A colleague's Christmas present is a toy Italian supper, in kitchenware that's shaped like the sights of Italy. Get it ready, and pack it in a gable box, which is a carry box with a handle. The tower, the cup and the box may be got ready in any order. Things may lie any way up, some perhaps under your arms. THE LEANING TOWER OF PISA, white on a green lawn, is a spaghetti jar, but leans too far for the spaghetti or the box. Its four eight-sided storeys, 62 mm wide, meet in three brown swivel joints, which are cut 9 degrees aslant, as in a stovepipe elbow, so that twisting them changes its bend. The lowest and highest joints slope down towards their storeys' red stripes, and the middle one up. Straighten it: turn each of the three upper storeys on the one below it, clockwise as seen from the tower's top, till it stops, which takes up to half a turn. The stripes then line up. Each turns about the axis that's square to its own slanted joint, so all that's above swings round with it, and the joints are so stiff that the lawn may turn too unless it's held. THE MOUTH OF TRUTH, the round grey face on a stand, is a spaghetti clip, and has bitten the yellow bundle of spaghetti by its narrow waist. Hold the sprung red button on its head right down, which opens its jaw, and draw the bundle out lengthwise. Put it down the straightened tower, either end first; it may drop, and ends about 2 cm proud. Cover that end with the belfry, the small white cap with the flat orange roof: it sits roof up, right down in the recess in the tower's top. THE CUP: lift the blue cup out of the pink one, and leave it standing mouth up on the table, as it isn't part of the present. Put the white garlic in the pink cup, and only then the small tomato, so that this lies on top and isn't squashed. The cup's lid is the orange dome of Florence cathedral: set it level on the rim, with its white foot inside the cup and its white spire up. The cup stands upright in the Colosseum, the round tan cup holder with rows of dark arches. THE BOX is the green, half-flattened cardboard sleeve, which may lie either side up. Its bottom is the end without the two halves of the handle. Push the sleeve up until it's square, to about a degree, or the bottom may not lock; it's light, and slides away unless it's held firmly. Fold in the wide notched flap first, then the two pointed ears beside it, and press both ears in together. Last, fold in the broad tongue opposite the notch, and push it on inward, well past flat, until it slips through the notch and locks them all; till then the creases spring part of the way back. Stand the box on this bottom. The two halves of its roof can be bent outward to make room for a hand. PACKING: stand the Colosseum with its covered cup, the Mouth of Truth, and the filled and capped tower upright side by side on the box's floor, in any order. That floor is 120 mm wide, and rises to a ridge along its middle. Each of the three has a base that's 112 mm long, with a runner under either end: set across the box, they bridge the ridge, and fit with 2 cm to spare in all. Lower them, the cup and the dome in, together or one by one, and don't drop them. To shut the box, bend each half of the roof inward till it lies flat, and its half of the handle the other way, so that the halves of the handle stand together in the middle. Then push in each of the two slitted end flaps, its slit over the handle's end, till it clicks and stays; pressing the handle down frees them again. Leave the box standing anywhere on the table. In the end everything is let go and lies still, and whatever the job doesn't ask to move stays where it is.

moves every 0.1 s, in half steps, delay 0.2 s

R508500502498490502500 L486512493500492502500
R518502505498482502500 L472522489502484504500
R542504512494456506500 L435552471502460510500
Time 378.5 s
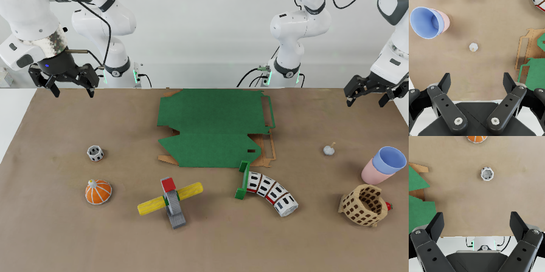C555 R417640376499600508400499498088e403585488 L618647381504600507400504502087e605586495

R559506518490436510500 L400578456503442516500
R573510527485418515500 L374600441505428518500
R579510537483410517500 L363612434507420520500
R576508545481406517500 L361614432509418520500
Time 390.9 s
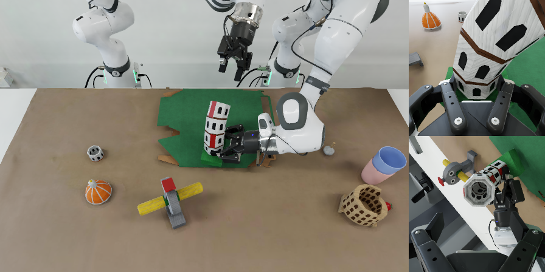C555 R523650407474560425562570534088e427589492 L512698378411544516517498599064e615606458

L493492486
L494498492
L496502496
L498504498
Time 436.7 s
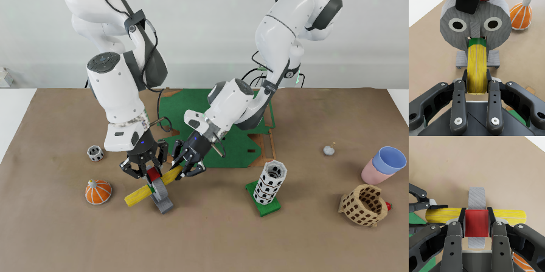C555 R470676334521594473421500439031e411597461 L483698348444571457439500579031e582610458

R489530518 L558496546
R489530518 L564494553
R487530518 L566492555
R487530518 L568492557
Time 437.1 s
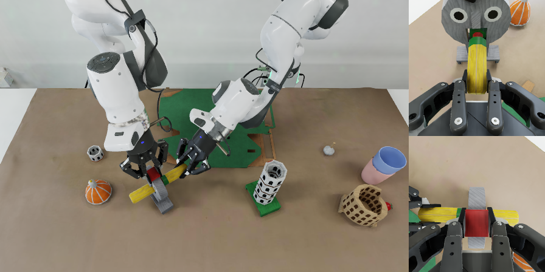C555 R470676334521594473421500439031e411597461 L487698351443570457440499580031e587608458

R487530518 L566490557
R489530518 L566490555
R487530518 L564492555
R489530518 L564494555
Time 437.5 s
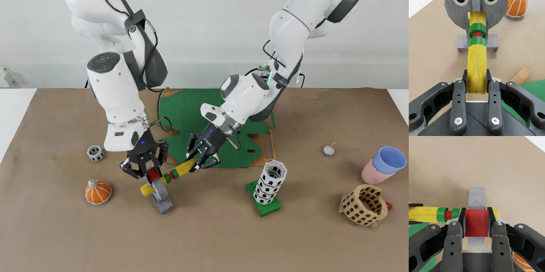C555 R470676334521594473421500439031e411597461 L495698357443570458440499580031e594604461

R487530518 L564494555
R489530518 L562496555
R489530518 L560496552500496496490
R489530518 L550498544500496496490
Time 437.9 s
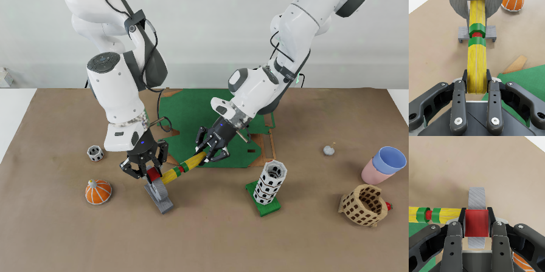C555 R470676334521594473421500439031e411597461 L502697362442570458440498580031e601601464

R489530518 L543500536500496494490
R489530518 L531500523498494494490
R489530518 L523500515498494496490
R489530518 L518498511498494496490
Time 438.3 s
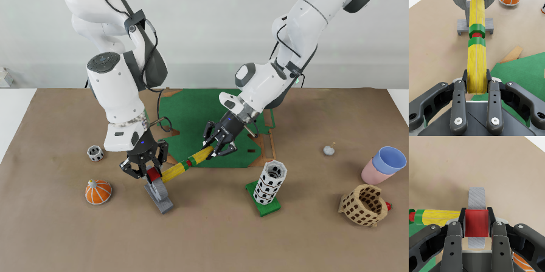C555 R470676334521594473421500439031e411597461 L507697367442570459441498580031e606599466

R489530518 L516498509498494496490
R489530518 L516498507500494496490
R489530518 L516498507500494496490
R489530518 L514496507498494496490
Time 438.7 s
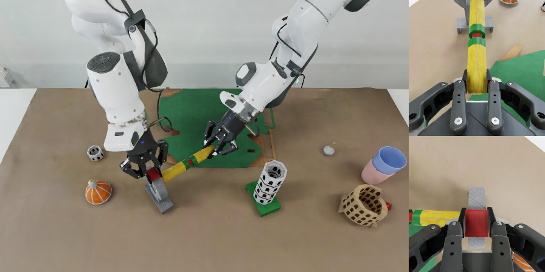C555 R470676334521594473421500439031e411597461 L507697367442570458440498580031e606598467

R489530518 L510496504
R489530518 L506498504
R489530518
R489530518
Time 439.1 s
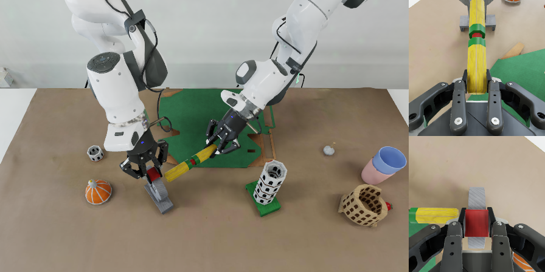C555 R470676334521594473421500439031e411597461 L510696368444571456438500579031e605597469

R489530518 L494502498
R489530518 L496502496
R489530518 L496502496
R489530518 L496502496
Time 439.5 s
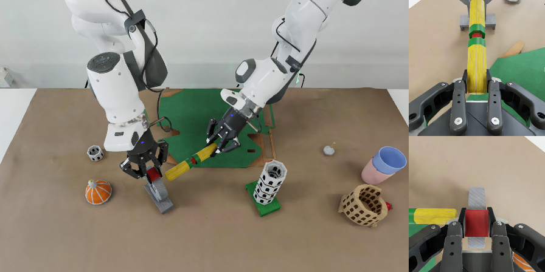C555 R470676334521594473421500439031e411597461 L510696369445571456439501579031e604596470

R489530518 L496500496
R489530518 L496500496
R489530518 L496498496
R489530518 L496498496
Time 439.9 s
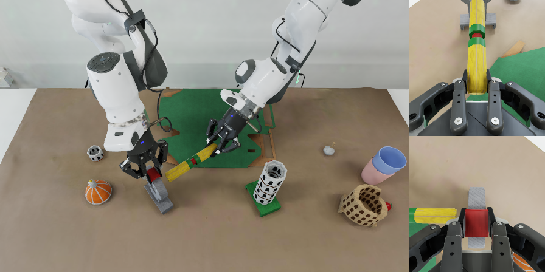C555 R470676334521594473421500439031e411597461 L510697369445571456438501579031e604597470

R489530518 L496498496
R489530518 L496500498
R489530518 L496502498
R489530518 L496502500
R489530518 L496502500
R489530518 L496502500
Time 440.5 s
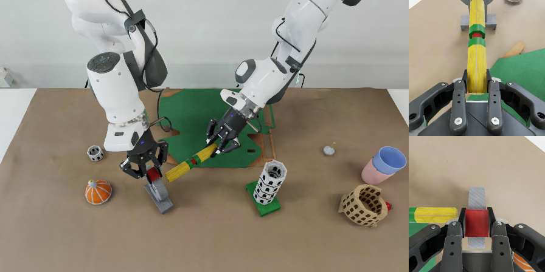C555 R470676334521594473421500439031e411597461 L510696368445571456438501578031e604597470

R489524518 L502490500508494504490
R489518516 L508476500514488509490
R491502514 L522440501529472517490
R492488512 L538406504541460524490
R494482512 L558376506551450526490
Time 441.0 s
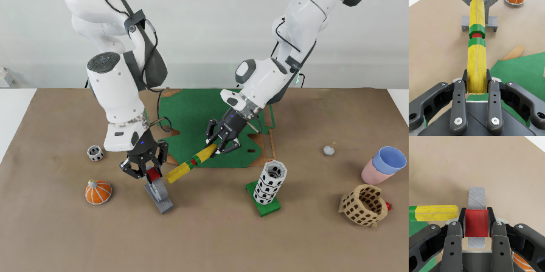C555 R470676334521594473421500439031e411597461 L509695368444571457433492574031e604595472

R494476510 L570360513555442524490
R494478512500500500536 L575360521559438522490
R494484512500500500536 L575366525561436520490
R494488512500500498536 L575372525561436520490
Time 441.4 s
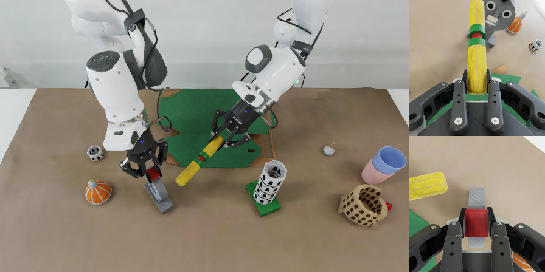C555 R470675334521594473421500439031e411597461 L515675365439570463423458547031e601590485

R494490510498500498526 L577374521561434520490
R494474510498500498514 L577376517561434522490
R496458510 L576378513561434526490
R487434518500496500500 L574382511563434529490
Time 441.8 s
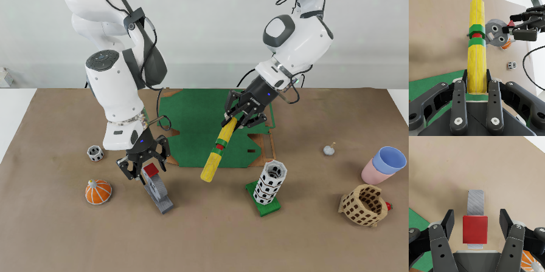C555 R470675334521594474421500438066e411597462 L523653367440573468422437504031e590587501

R477414527502492502500 L572386509563434531490
R442452550504480508500 L572390505563434531490
R411500571505468514500 L572394503565434531490
R386548588507460518509 L576402499565436529490
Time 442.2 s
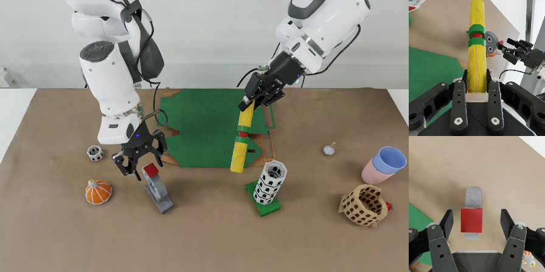C555 R466667336520595475424499435066e410595464 L533634367437572471441431459031e587587505

R374578601507458518509 L580410495565436529490
R371586611509458518509 L589440476567438527490
R371582613507456518500 L596466458571440527490
R371576611505456518500 L583500431573442527490
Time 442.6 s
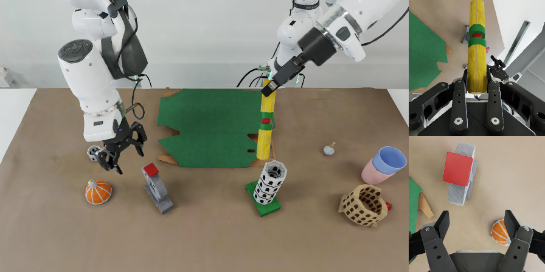C555 R448677346515598484441496420076e406592470 L543618365434570471473442423031e591586502

R372574609505456516500 L564520408575444529490
R372574607505456514500 L530534391571446533490
R372574603505456514500 L503538378567448535490
R378572599505458514500 L486534395553460530490
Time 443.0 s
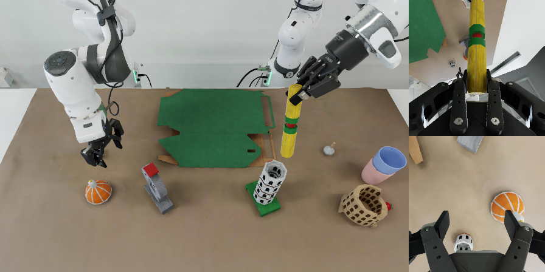C555 R428691360508599494463497407076e404589477 L555619354436573474508473404031e603588490

R382570595505458514500 L481528417541472522490
R405552576504466512500 L488514451526484511490
R426534559500474512500 L497500476514492503490
R457512536498484508500 L504490496506496496490
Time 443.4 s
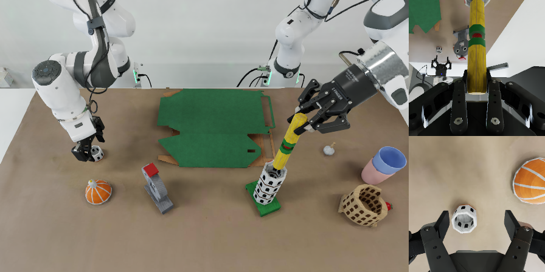C555 R411703373504600502484502401076e402587480 L553625340430568479528499404031e617595474

R477496521496492508500 L508490506502498494490
R487488514494496506500 L508494510502498492490
R490486510494498506500 L508500512504500492490
R490488510494498506500 L506500512502500494490
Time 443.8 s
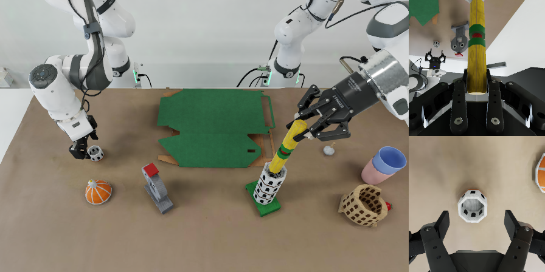C555 R407706376503600503489503401076e401587482 L553624338429567479529501404031e618598470

R490490510494498506500 L504500508
R492492510494498504500 L502500506
R496494508 L502502504
R498496506 L504502504
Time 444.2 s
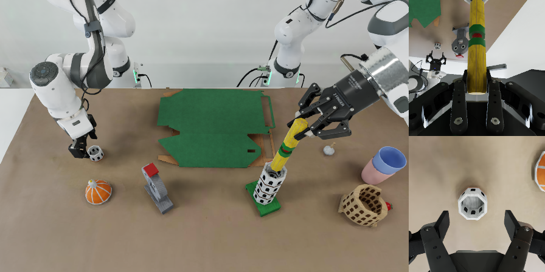C555 R406705377501600501490501400076e401586483 L553623339430569480529502404031e618598470

L504504504
L504504502
R500502496 L504506502
R500502494 L504506502
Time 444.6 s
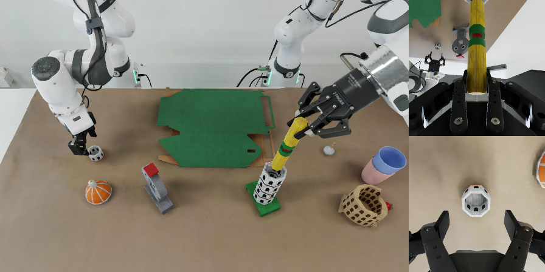C555 R406704378500600500491500400076e402586486 L553623339431569480529501404031e618598470

R500502496 L502504502
R500502496
R500502496
R500502496
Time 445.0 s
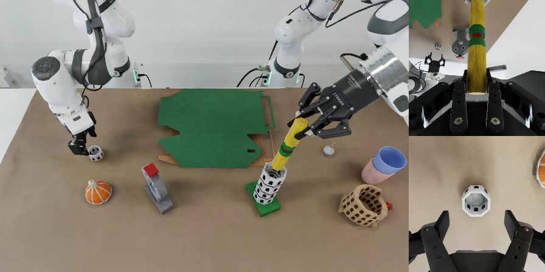C555 R406704378500600500491500400076e402586486 L554624339431570480529502404031e618598471

R500502496
R500502496
R500502496
R500502496
R500502496
R502502496
R502502496
R502502494
R502502494
R502500494
hold
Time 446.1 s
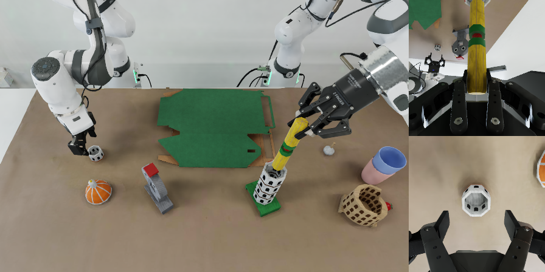C555 R406705378500600500491500400076e402586485 L554624339431570480530501404031e617597471

hold
hold
hold
hold
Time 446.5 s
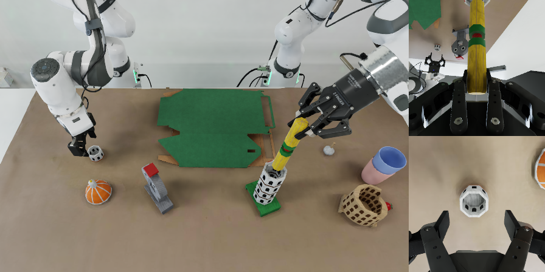C555 R406705377500600500491500400076e402586485 L554624339431570480530501405031e617597471

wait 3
L498504500500500498490
L498510500500500494490
L496514498502500492490
L496518498502500490490
L496516496502500490490
L500514496500500490490
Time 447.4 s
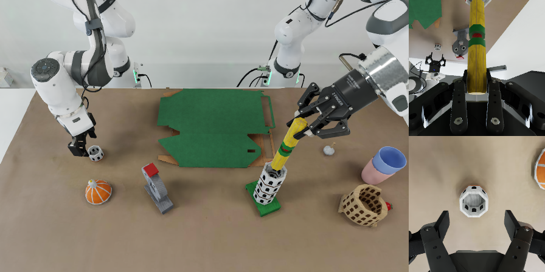C555 R406705377500600500491500400076e402586485 L553624340431570480529502404031e617597471

L504512494500498492490
L506510494500498492490
L508510494500498492490
L506510494500498492490
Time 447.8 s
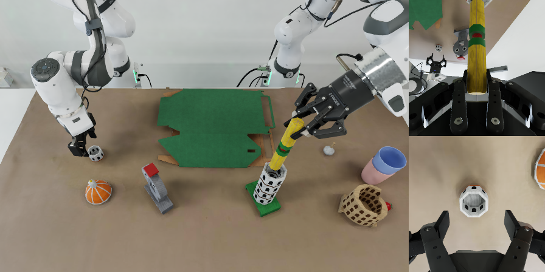C555 R406705377500600500491500400076e402586485 L552625340431570481529502404031e617597471

L504508494502498494490
L502504496
L500500496
L500500496
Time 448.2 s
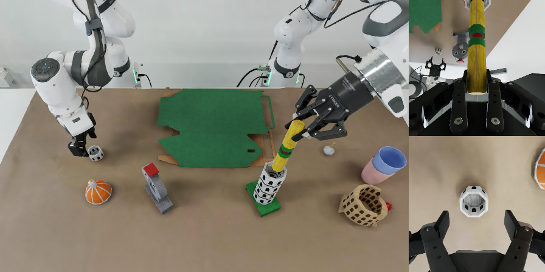C555 R406705377500600500491500400076e402586485 L553627340434572480529501404031e617597470

L500504498
L500512498
L500514498
L498520498
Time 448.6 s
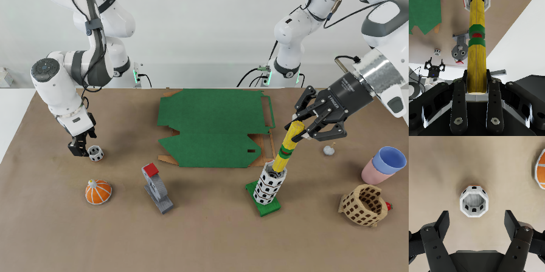C555 R406705377500600500491500400076e402586485 L553627339434573480530501405031e616597470

L496524498
L496528500
L496522500
L498522500
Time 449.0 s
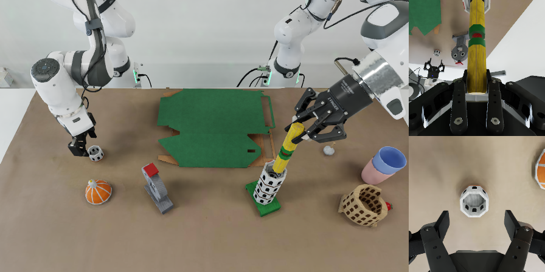C555 R406705377500600500491500400076e402586485 L553629339435573480530501405031e616597470

L498522500
L498522500
L498520502
L498518502
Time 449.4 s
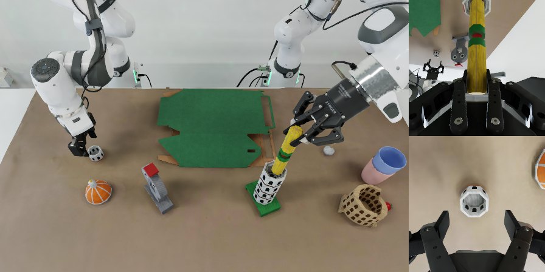C555 R406705377500600500491500400076e402586485 L553631339435573480531502405031e616597470

L498512502
L500510502
L500506502496504504490
L500506502496504504490
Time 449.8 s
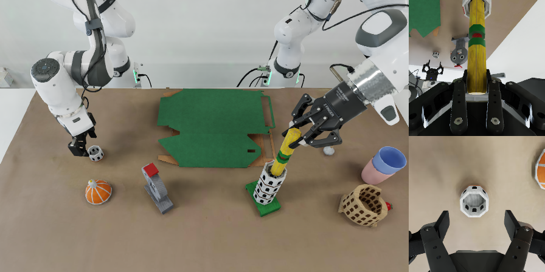C555 R406705377500600500491500400076e402586485 L553633339435574480531502405031e617597470

L500506504496504504490
L500506504498504502490
L500504506
L500500504
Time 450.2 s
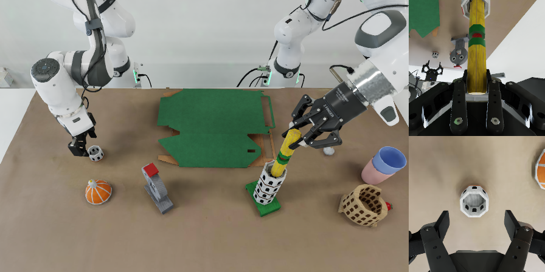C555 R406705377500600500491500400076e402586485 L553634339435573480531501405031e617597470

hold
hold
L500498504
L498498504
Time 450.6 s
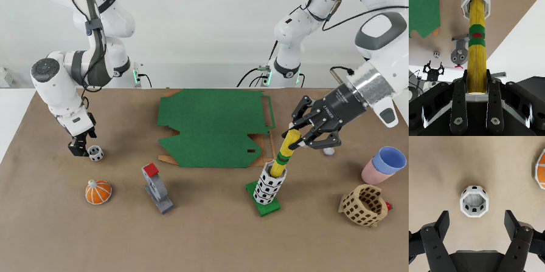C555 R406705377500600500491500400076e402586485 L553634339434573480530501405031e617597470

L498498504
L498498504
hold
hold
hold
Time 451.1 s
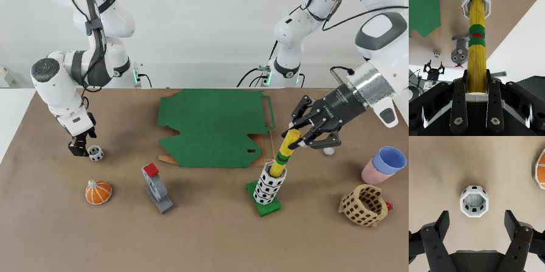C555 R406705377500600500491500400076e402586485 L553634339434573481530501404031e617597471

hold
hold
hold
hold
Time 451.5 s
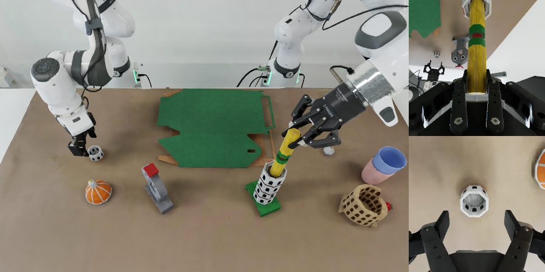C555 R406705377500600500491500400076e402586485 L553634339434573480530501405031e617597471

R500506502 L500508498
R500512502 L500518498
R502528502 L500542498
R502546504 L500564500
R504560502 L500584500
R504572498500502500500 L500594500
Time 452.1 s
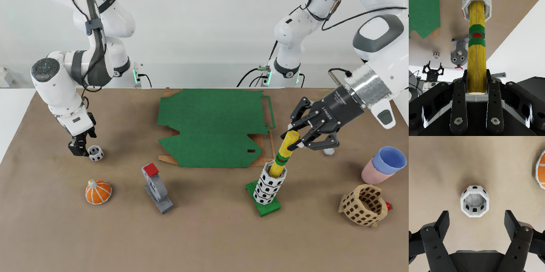C555 R406706378500600501491501400076e402586484 L553638339434573480530502405031e617597471

R504566494 L500596500
R504556490 L500596500
R502540488 L500592500
R502528488 L498588498
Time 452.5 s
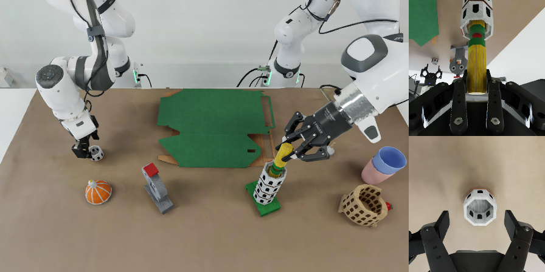C555 R406712379501600502490502401076e401587482 L553652340435573480531502405031e617597471

R502520488 L496570496
R502518488 L494554494
R502518492 L492532492498504504490
R502514496 L490518492498506504490
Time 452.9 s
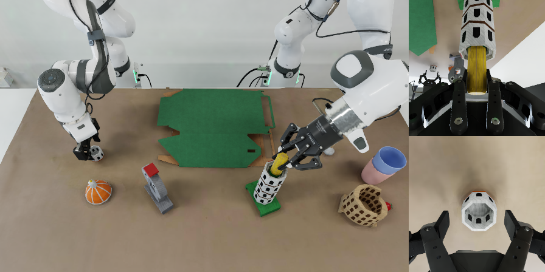C555 R406714378501600501490501401076e401587480 L554663340436574479532501405031e618597471

R500510498 L490510492500506504490
L490506492500506504490
L490506492500504504490
R498496500 L490506492500504504490
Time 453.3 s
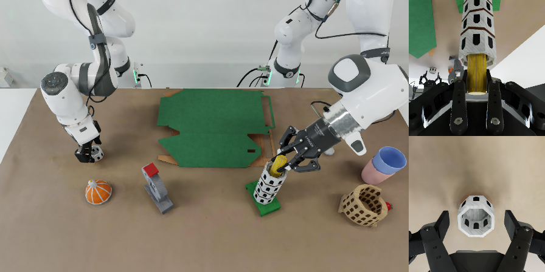C555 R407716378501600501490501401076e401588479 L554665340435573479532501405031e618598471

R498496500498500500460 L490504492
R498496500498500500460 L490502492
R498496502500500500460 L492498492
R498496504500500500460 L494496492
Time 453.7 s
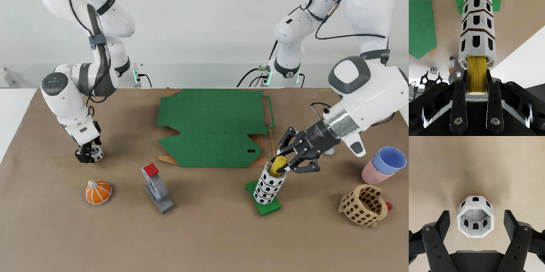C555 R407716378501600500490500401059e401588478 L554666340435573480530501405031e619598470

R498496504500500500460 L496494494
R498496504500500500460 L498494498
R498496504500500500460 L498494500
R498496504 L500496502
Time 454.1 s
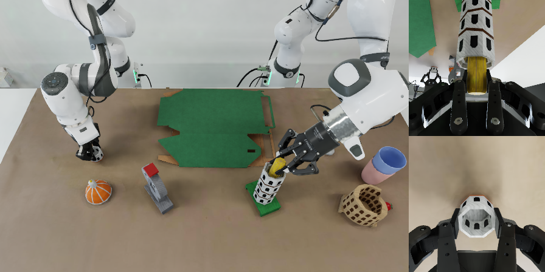C555 R407716377501600500490500401047e401588478 L553666339434572480530501405031e619599469

R498496504
R498496504
R498496504
R500498504
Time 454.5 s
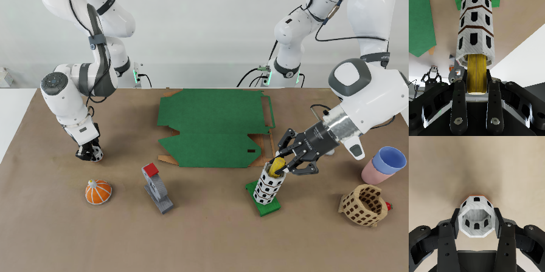C555 R406716377501600500490500401047e401588479 L553665339433572480530501405031e619599469

R502498504
hold
hold
hold
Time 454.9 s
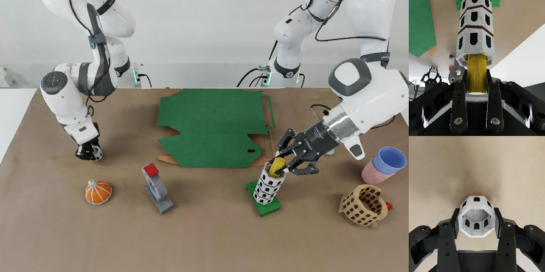C555 R406716378500600500490500401047e401588479 L553665339433572480530501405031e619599469

hold
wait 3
R500488498 L502502502500500498529
R500476498 L502502502500500498529
R510444500502504496490 L502502502500500498529
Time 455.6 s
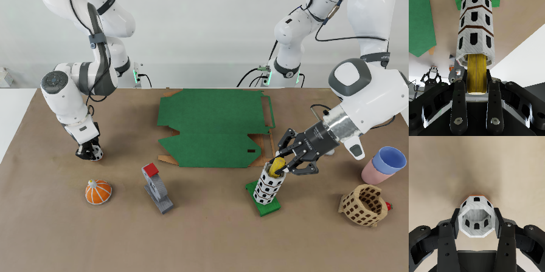C555 R406716378500600500490500401047e401587480 L553665339433572480530501404031e619599469

R520416501504506490490 L502502502500500498523
R572400499509522466490 L502502502500500498511
R620398499514534447490
R654404496519542431490 L508490502
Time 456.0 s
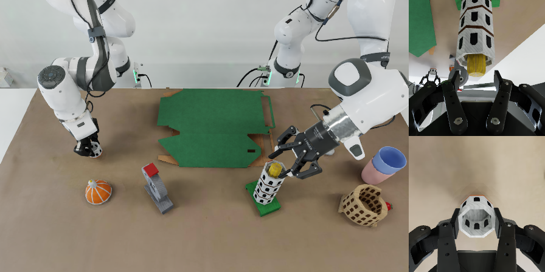C555 R409708380505600502485503401047e402586484 L553665339433572480530501404060e619599469

R666412495523544427490 L512478504
R666416493529544425490 L526446509
R666418493533544425490 L540418512
R667416491541544426490 L533406529496502508500
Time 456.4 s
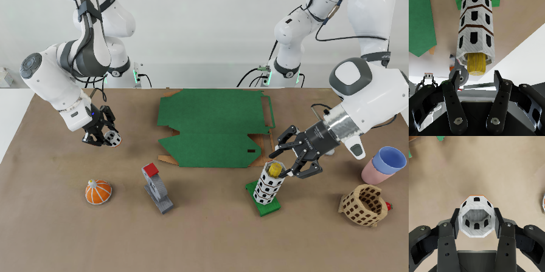C555 R433693382541591507468522408047e403585488 L553664339433572481529501404060e619598470

R667416489545542426490 L516404547493504516500
R667418485551538426490 L461444579483514533500
R667420481553534426490 L416488605474524545500
R667422479559528426490 L387532624468526551515
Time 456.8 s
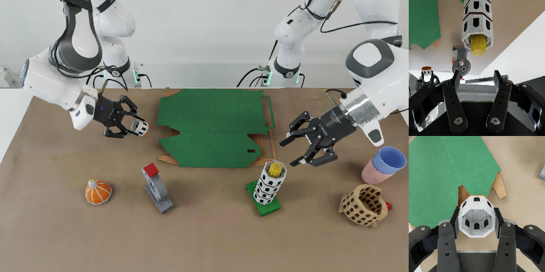C555 R458680384575566510464553423047e403586486 L556648344427566481526500403060e617595476

R667424477561524426490 L381558631466524551515
R661426474563520428490 L383560629464518551515
R657428474561516428490 L387556628462516551500
R623442473550512442490 L393548620462512551500
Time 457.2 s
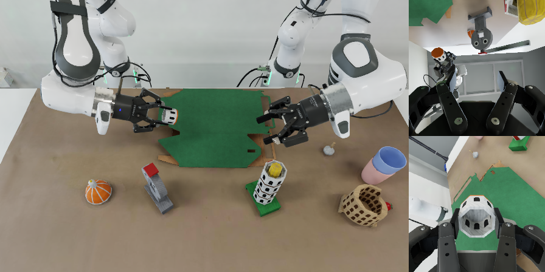C555 R483667386595530512481582447047e404587481 L535650362408536486511489401075e612590484

R591458470540508456490 L395542612462510551500
R549474466525506473490 L421530585470504541500
R523482465515504485490 L442520560477502531500
R509486464508504490490 L467506527487500522500
